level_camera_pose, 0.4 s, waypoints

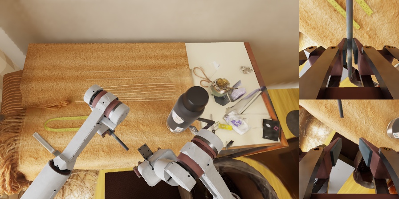R 43 614 60, -10 98 17, 79 -2 61, 35. L -90 688 171, 0 100 0, 69 0 72, 10. Camera 779, 8 91 41, 100 -9 0
R511653265490598517579498561035 L478672293500600500569500572010

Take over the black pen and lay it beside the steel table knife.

R511654265490598517579498561036 L464679289502600499568499573000
